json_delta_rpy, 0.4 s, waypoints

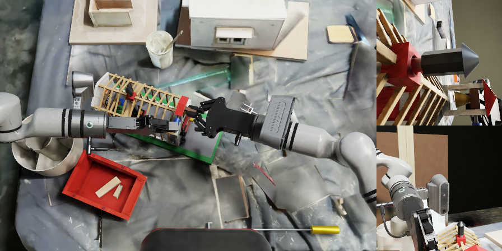R 375 -2 163, 34 91 -23, 94 -35 0, 8. L 339 42 166, 4 -97 -24, -8 -24 97, 10. Camera 108 2 853, 32 1 -95, 0 -100 -1

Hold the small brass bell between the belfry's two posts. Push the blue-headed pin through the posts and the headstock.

{"right": {"grip": 0.00}, "left": {"position": {"x": 6.2, "y": -2.3, "z": -0.4}, "rotation": {"roll": 0.1, "pitch": 0.0, "yaw": -0.1}, "grip": 0.00}}
